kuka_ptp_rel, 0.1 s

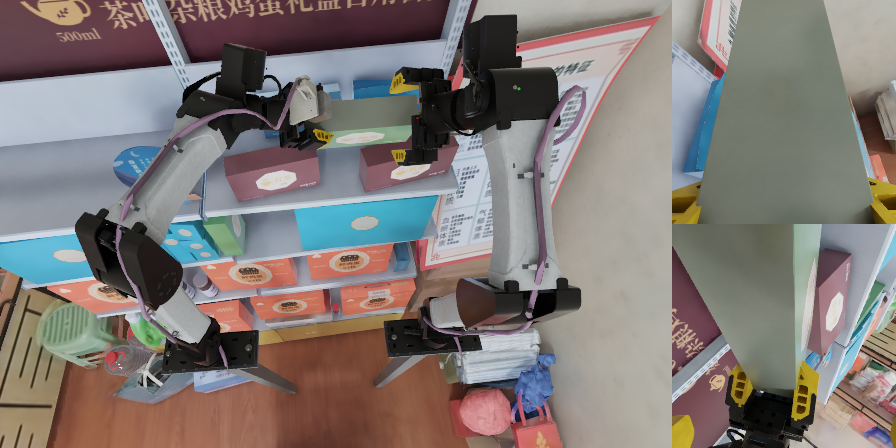R joints -1 80 108 -81 -33 89, 292 -165 637, 53 53 -67, -78 0 -62, 94. L joints -26 97 98 -39 42 56, 361 -43 578, 24 -85 -46, -91 -3 -42, 53. Camera -141 -37 1093, 47 -2 -88, -7 -100 -2

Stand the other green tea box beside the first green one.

R: GRIP(94.4)
L: PTP_REL {A1 0.28, A2 -0.97, A3 -0.76, A4 0.07, A5 -0.08, A6 0.63}
L: GRIP(11.6)
